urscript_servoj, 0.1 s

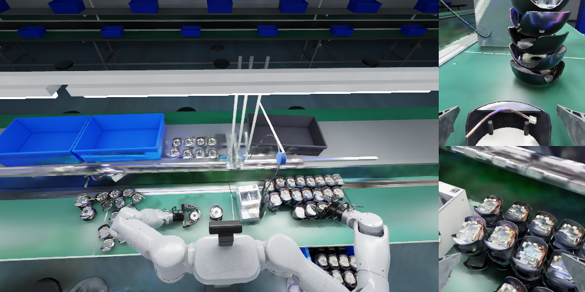R joints -4 41 -3 -99 60 9 62, 256 -502 295, 72 38 -57, 49 -87 4, 82. L joints 21 -34 51 -77 -70 -58 -34, 302 151 28, 16 -95 -25, -99 -17 0, 82. Camera -112 36 1226, 63 -3 -77, -4 -100 1
servoj([-0.0634, 0.7172, -0.0545, -1.7320, 1.0452, 0.1578, 1.0828]) # right
rq_move(1) # right
servoj([0.3592, -0.6009, 0.8821, -1.3430, -1.2145, -1.0040, -0.5977]) # left
rq_move(2) # left

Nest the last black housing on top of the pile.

servoj([0.3588, -0.6001, 0.8804, -1.3420, -1.2172, -1.0039, -0.5995]) # left
rq_move(0) # left
